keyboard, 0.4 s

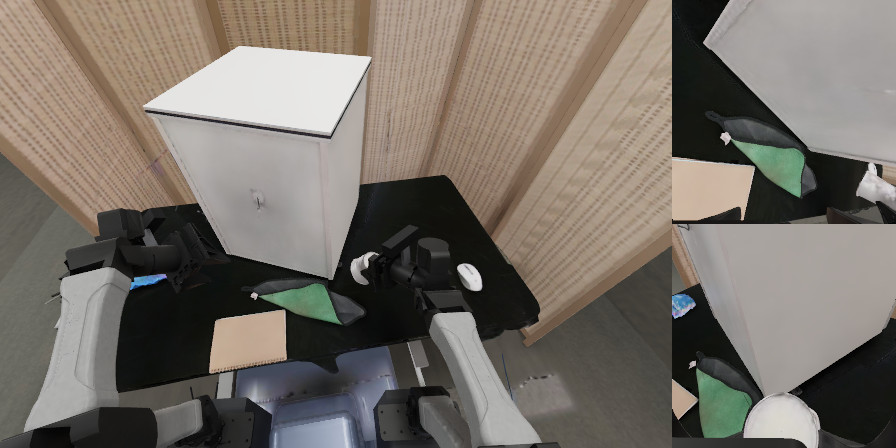R 89 611 381, -63 37 69, 76 6 65, 58. L -287 548 337, 38 72 58, 72 -63 30, 74. Camera 817, -1 75 66, 100 1 0

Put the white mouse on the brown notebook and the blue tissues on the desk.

R> a90 r26 s26 i6 e5 j15 x2 L> d22 r17 s30 k10 q5 l25
